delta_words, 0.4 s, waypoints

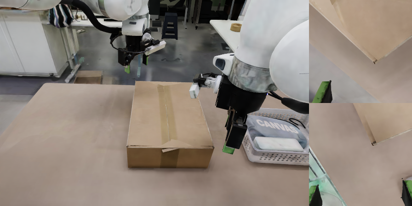R 197 365 336, 0 100 0, 34 1 94, 81. L -58 367 702, 0 99 10, -72 7 -69, 81. Camera 527, 2 61 79, 100 -3 0

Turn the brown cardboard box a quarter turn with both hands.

done
